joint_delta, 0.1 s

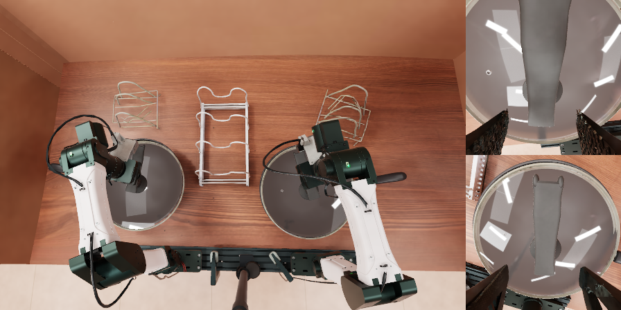R joints 13 89 90 -86 -1 -9, 275 -186 235, 8 5 -100, 36 -93 -1, 62. L joints 22 96 87 -82 0 32, 271 361 190, -2 -1 -100, -17 -99 1, 61. Camera 151 0 1019, 22 5 -98, 2 -100 -5

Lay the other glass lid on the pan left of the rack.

R500500500500500500501 L504475574463502498501
